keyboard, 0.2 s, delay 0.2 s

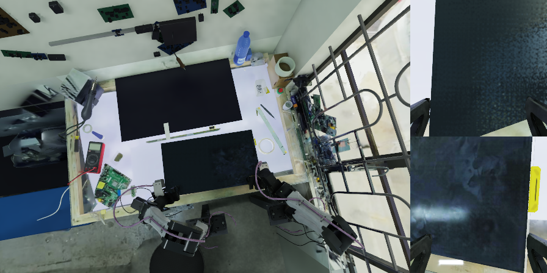R 274 1219 13, -32 91 26, 94 29 16, 90. L -172 1204 -45, 34 77 54, 85 -50 16, 90. Camera 1252, 0 98 19, 100 0 0

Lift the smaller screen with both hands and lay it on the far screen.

R> d4 r1 k1 j3 x1
